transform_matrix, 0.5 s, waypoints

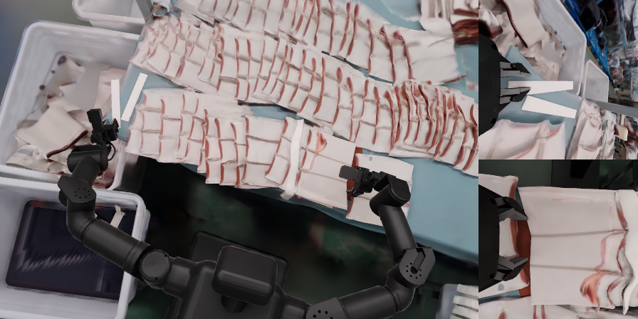R 509 -334 35, 7 22 -97, 100 3 8, 80. L 440 706 23, 64 30 -71, 42 -91 0, 24. Camera 151 39 1454, 21 6 -98, 31 -95 0
right matrix: -0.043 0.996 0.072 0.509 0.976 0.026 0.215 -0.334 0.213 0.080 -0.974 0.035; gripper: 0.080
left matrix: 0.642 0.419 0.642 0.440 0.293 -0.908 0.299 0.706 0.708 -0.004 -0.706 0.023; gripper: 0.024

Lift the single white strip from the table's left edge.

right matrix: -0.073 0.997 0.030 0.505 0.997 0.072 0.030 -0.406 0.028 0.032 -0.999 0.032
left matrix: 0.646 0.412 0.642 0.440 0.288 -0.911 0.294 0.706 0.707 -0.005 -0.708 0.019; gripper: 0.000
